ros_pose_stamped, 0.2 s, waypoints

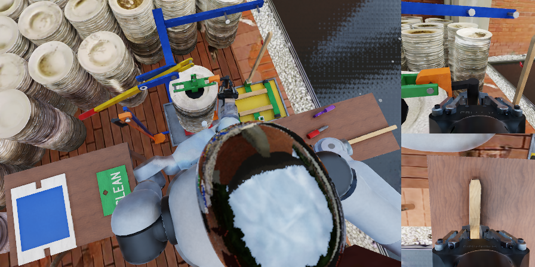R 37 -431 485, 1 -23 -97, 100 4 0, 18. L 485 -199 514, 88 -28 -38, -28 -96 6, 21. Camera 50 58 1474, 22 -6 -97, -28 -96 0
right_pose: {position: {x: 0.0371, y: -0.4309, z: 0.4851}, orientation: {x: 0.688, y: 0.716, z: -0.078, w: 0.084}}
right_gripper: {position: 0.0179}
left_pose: {position: {x: 0.4846, y: -0.1991, z: 0.5135}, orientation: {x: 0.824, y: -0.103, z: 0.547, w: 0.102}}
left_gripper: {position: 0.0213}

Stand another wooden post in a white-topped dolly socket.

right_pose: {position: {x: 0.0369, y: -0.4311, z: 0.4851}, orientation: {x: 0.688, y: 0.716, z: -0.078, w: 0.085}}
right_gripper: {position: 0.0000}
left_pose: {position: {x: 0.4866, y: -0.1973, z: 0.5104}, orientation: {x: 0.826, y: -0.113, z: 0.546, w: 0.087}}
left_gripper: {position: 0.0000}
